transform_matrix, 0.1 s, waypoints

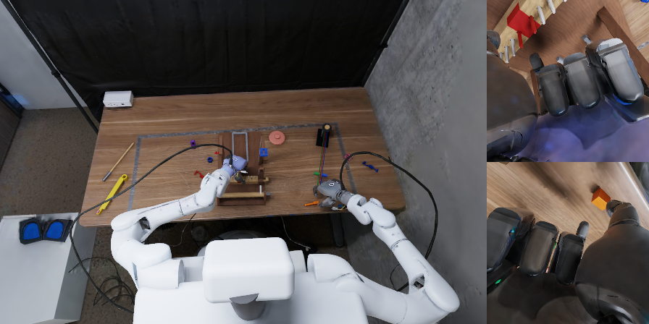R 375 -345 46, 1 -1 -100, -99 -14 -1, 32, tips -61 -146 236, -59 -187 237, -27 -148 136, -6 -149 133, 15 -156 127. L 493 -17 71, -5 -10 -99, 100 -8 -4, 41, tips -57 147 230, -56 197 230, -23 156 128, -5 159 123, 14 165 116. Camera -113 17 1304, 48 -2 -87, -4 -100 0
right matrix: 0.136 -0.991 0.009 0.375 -0.991 -0.136 -0.005 -0.345 0.007 -0.008 -1.000 0.046; gripper: 0.032; thumb: -0.061 -0.146 0.236; index: -0.059 -0.187 0.237; middle: -0.027 -0.148 0.136; ring: -0.006 -0.149 0.133; little: 0.015 -0.156 0.127
left matrix: 0.071 0.996 -0.047 0.493 0.992 -0.075 -0.098 -0.017 -0.102 -0.040 -0.994 0.071; gripper: 0.041; thumb: -0.057 0.147 0.230; index: -0.056 0.197 0.230; middle: -0.023 0.156 0.128; ring: -0.005 0.159 0.123; little: 0.014 0.165 0.116

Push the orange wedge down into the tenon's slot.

right matrix: 0.137 -0.991 0.003 0.374 -0.991 -0.137 -0.010 -0.346 0.010 -0.001 -1.000 0.034; gripper: 0.030; thumb: -0.062 -0.146 0.236; middle: -0.027 -0.148 0.137
left matrix: 0.070 0.996 -0.050 0.493 0.993 -0.075 -0.095 -0.016 -0.098 -0.043 -0.994 0.071; gripper: 0.044; ring: -0.004 0.159 0.124
